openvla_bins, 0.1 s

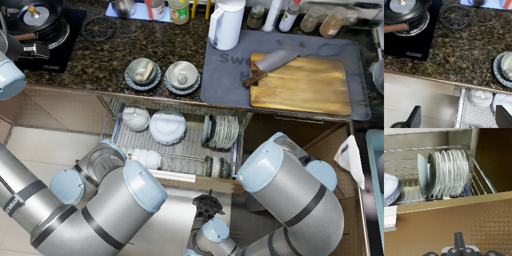R 81 283 1093, 24 -51 83, 96 27 -11, 0. L -493 -222 771, -4 -11 99, 100 -5 4, 88. Camera 1050, 1 -37 -93

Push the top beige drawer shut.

129 124 131 128 128 128 0 128 128 128 128 128 128 255
